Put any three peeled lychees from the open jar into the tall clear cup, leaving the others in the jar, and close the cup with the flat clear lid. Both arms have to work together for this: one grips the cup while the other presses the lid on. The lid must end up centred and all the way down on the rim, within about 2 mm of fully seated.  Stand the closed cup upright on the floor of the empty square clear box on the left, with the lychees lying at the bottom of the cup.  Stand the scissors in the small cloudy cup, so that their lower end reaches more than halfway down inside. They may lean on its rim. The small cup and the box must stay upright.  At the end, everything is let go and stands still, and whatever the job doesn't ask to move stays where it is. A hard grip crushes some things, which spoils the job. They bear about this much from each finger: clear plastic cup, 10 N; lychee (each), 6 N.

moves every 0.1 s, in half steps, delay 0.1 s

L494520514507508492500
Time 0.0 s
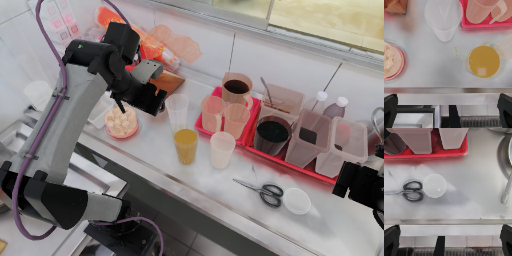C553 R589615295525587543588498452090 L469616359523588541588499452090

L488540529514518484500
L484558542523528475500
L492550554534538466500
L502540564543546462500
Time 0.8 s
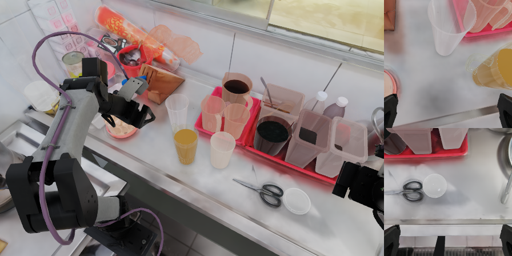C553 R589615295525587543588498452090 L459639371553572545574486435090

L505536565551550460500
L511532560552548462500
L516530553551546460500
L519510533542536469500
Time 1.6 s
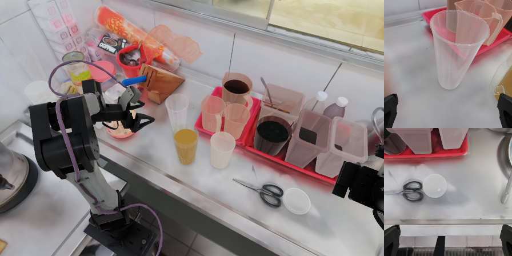C553 R589615295525587543588498452090 L460655385583540539546491412090

L524496508523518479500
L525490505519516481500
L529494503517516480500
L527500500513516482500
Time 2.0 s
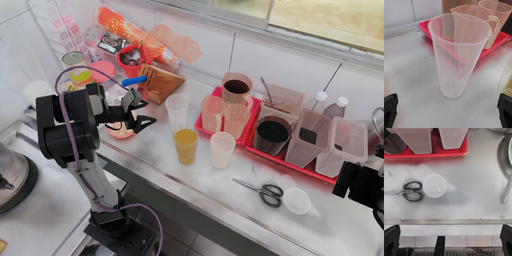C553 R589615295525587543588498452090 L462656387586533538541496409090

L524502499511514483500
L523502497510514484500
L524500499510514484500
L521498496508512485500
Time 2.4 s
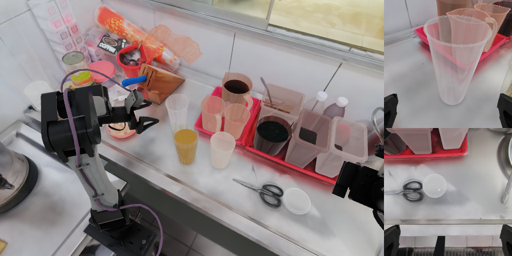C553 R589615295525587543588498452090 L464657388589528535537498407090

L515494494506508486500
L511490494505506488500
L510490493503506489500
L511492490499506489500
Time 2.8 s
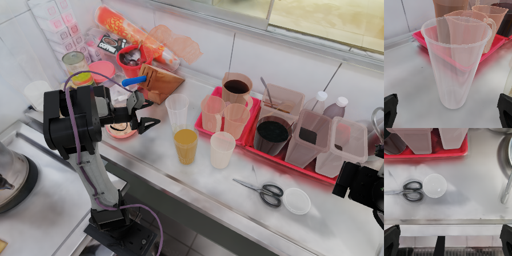C553 R589615295525587543588498452090 L465658389590526534535501406090

L511492490499506489500
L509494491497504490500
L507498492496504493500
L503502494
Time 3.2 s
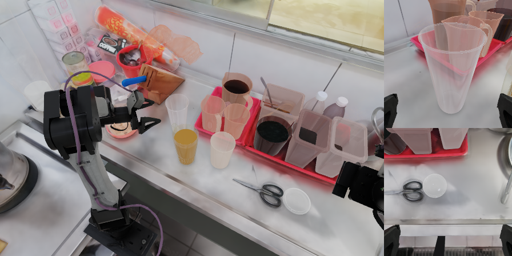C553 R589615295525587543588498452090 L466657388592522533533500406090

L501502497
hold
hold
hold
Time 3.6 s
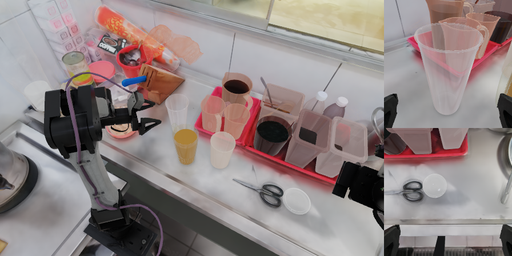C553 R589615295525587543588498452090 L467657387593521531533497406090

L500498504
L498498505
L498498505
L498498505
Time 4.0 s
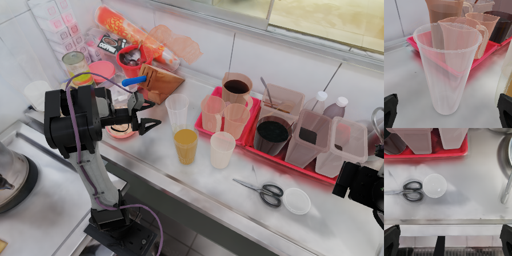C553 R589615295525587543588498452090 L467657387593521531532497405090

hold
hold
hold
L517504507
L533508512502500499500
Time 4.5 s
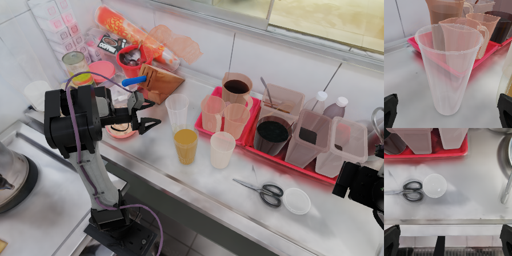C553 R589615295525587543588498452090 L467657387593521531532498405090

L549514513501502497500
L551518516
L548516523501498497500
L543514527
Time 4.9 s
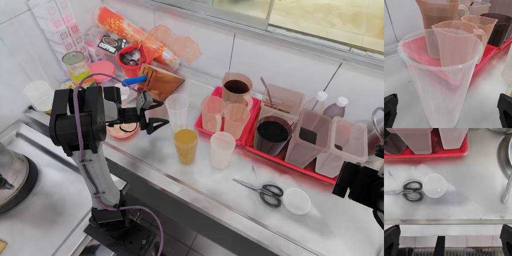C553 R589615295525587543588498452090 L475658388594519528528498404090

L527510522502494499500
L522506520503492501500
L519504519501492502500
L516508514499492503500
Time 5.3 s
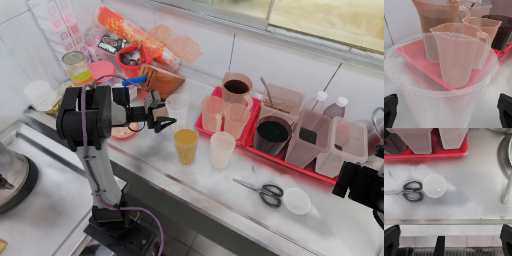C553 R589615295525587543588498452090 L481659391595517527528499404090

L517510511498494501500
L513510511498492501500
L512510510499492503500
L514508509499492503500
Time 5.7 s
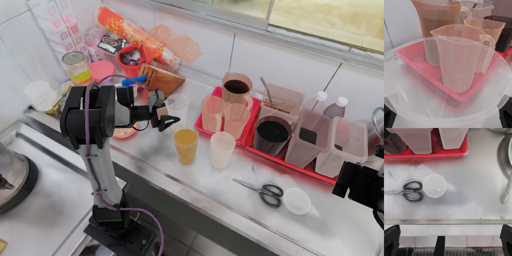C553 R589615295525587543588498452090 L484659392595517527528499404090

L515508508499494503500
L514510509499492503500
L509512509498492501500
L504508507499492503500
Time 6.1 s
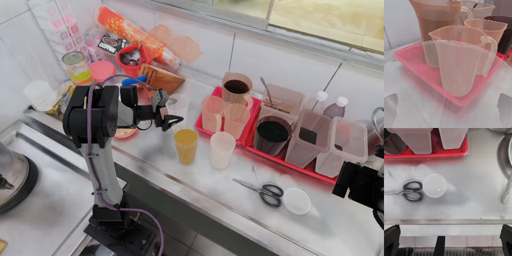C553 R589615295525587543588498452090 L488660393595517527528499404090

L498508505499492503500
L497506504499494503500
L496506502499494503500
L496506502
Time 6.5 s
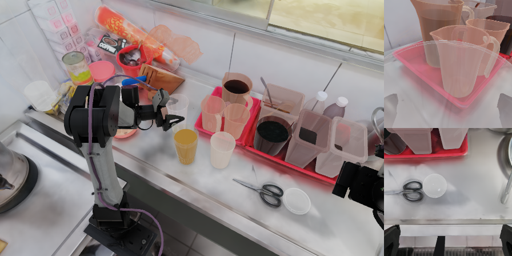C553 R589615295525587543588498452090 L488660394595517528528499404090

L498506501
hold
hold
hold
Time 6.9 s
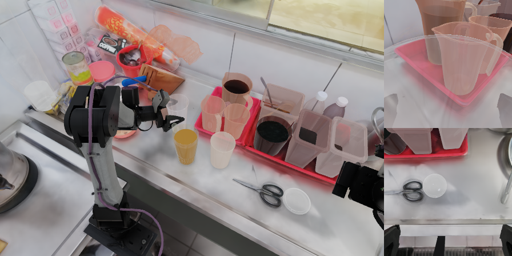C553 R589615295525587543588498452090 L488661394594519530530498405090

hold
hold
hold
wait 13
L500496500502500499488
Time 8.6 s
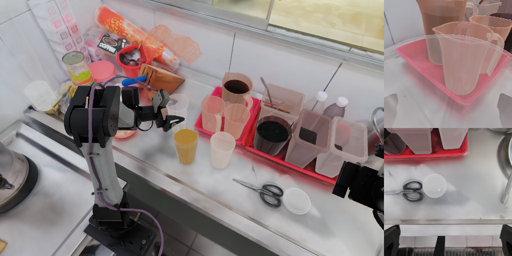C553 R589615295525587543588498452090 L488661394594519530531498405090

L500496500502500499488
L500496500502500499492
hold
hold
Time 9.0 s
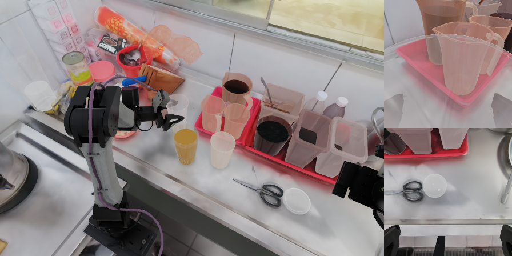C553 R589615295525587543588498452090 L488661394594519530531499405079

hold
L500480500
L500462500
L499438498
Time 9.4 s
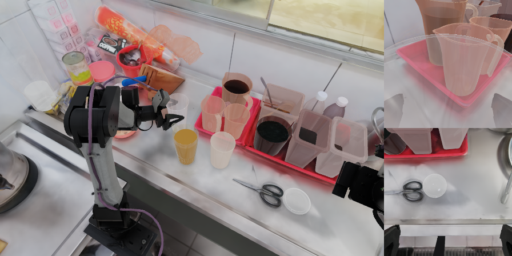C553 R589615295525587543588498452090 L488660394594518530531499405079

L500424500
L499416503
L498414505493500499500
L499446503491500500500
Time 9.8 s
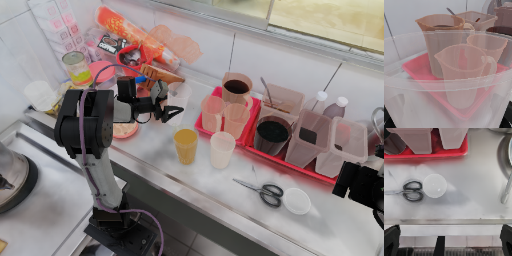C553 R589615295525587543588498452090 L488647394594517531531503405078

L499478503488500499500
L498504501488500499500
L499510503488500499500
L500508504493502499500
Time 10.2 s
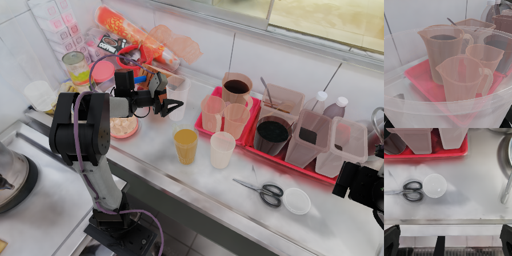C553 R589615295525587543588498452090 L488641393594517531531501405078

L500506504494502501500
L498504505
L498506505
L499510503
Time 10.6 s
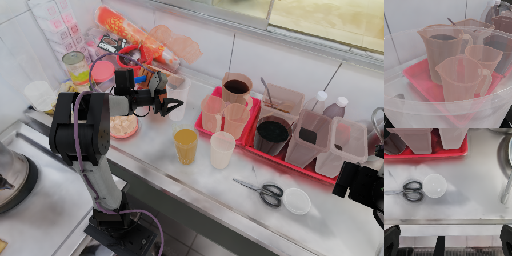C553 R589615295525587543588498452090 L488641394594518530531499405078

L501510502
L499506503
hold
hold
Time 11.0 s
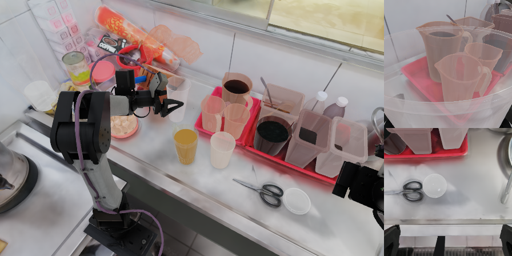C553 R589615295525587543588498452090 L488642394594519529530498405078

hold
hold
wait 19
R480508506512490501500 L496470497
R462516513525480501500 L491442496
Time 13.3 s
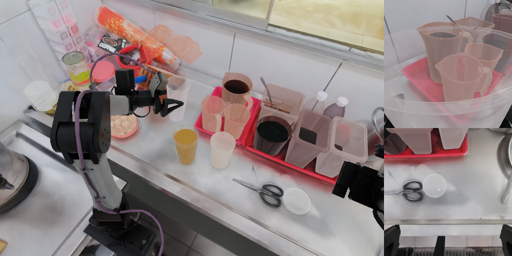C553 R589615295525587543588498452090 L488642394594518529530499405078

R447518519534474500500 L487416493
R445502524539470498500 L484398486
R455492530538472496500 L483402480
R457494534539472498500 L490412464497498499500
